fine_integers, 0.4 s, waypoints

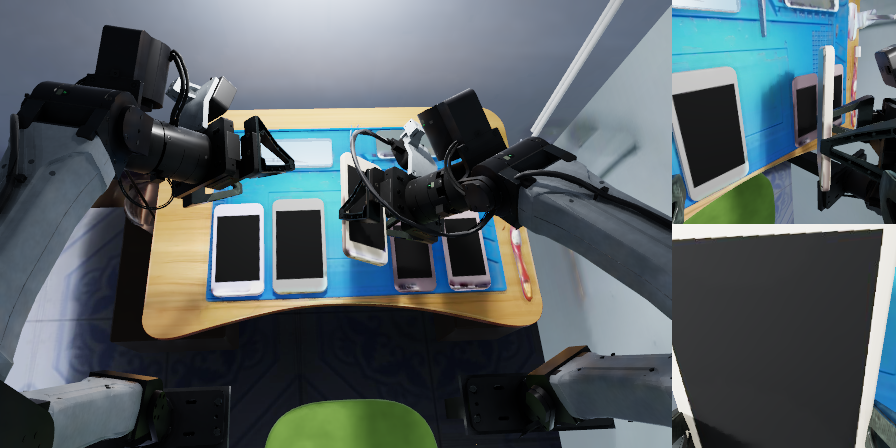R 242 -36 109, 6 65 -75, -4 -75 -66, 82. L 277 108 183, 13 -68 -72, -4 -73 68, 96. Camera -10 40 723, 37 -5 -93, -4 -100 3
24249,-3622,10935,-24248,787,-536,8180,27665,10829,18295,23849,153,1779,9636

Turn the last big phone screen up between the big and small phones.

23081,-3895,8111,-28076,730,-596,4072,25192,15660,18078,28054,280,2103,9668
